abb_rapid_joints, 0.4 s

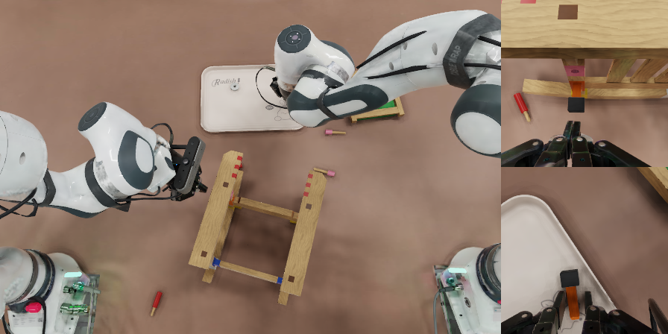R joints 36 38 5 -105 -20 144 90, 490 -100 17, 11 -8 -99, -52 -86 1, 23. L joints -61 -1 2 -155 -77 160 120, 212 151 96, -13 -45 -88, -96 28 0, 0. Camera -82 7 1034, 35 2 -94, -1 -100 -2
T_ROB_R: MoveAbsJ [36.3,37.7,5.4,-105.0,-20.3,144.2,90.1], vmax, fine, tool0;
T_ROB_R: g_MoveTo 22.8;
T_ROB_L: MoveAbsJ [-60.9,-0.6,1.6,-155.2,-77.0,160.4,119.5], vmax, fine, tool0;
T_ROB_L: g_MoveTo 0.0;

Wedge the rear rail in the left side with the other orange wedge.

T_ROB_R: MoveAbsJ [35.9,36.8,5.6,-106.1,-20.3,144.6,89.6], vmax, fine, tool0;
T_ROB_R: g_MoveTo 0.0;
